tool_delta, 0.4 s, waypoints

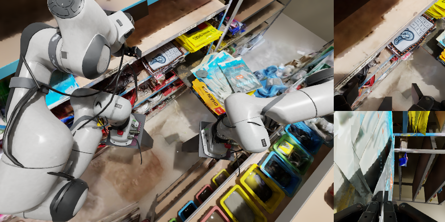R 623 938 484, 12 15 98, 0 -99 15, 6. L -174 471 432, 5 89 45, 99 1 -13, 88. Camera 1167, 1 95 32, 100 -2 0

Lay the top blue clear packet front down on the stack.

R502522495489502502494
